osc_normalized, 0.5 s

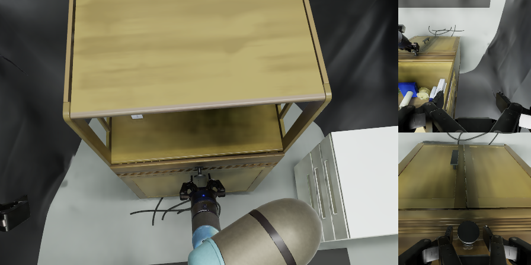R 493 -2 82, 71 1 -71, -1 100 1, 53. L 372 364 574, 46 -1 -89, 1 100 0, 87. Camera 257 24 1170, 34 -3 -94, -8 -100 0

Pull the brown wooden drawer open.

[0.022, 0.004, -0.020, 0.001, 0.000, -0.003, -0.02, 0.000, 0.000, 0.000, 0.000, 0.000, 0.000, -1.00]
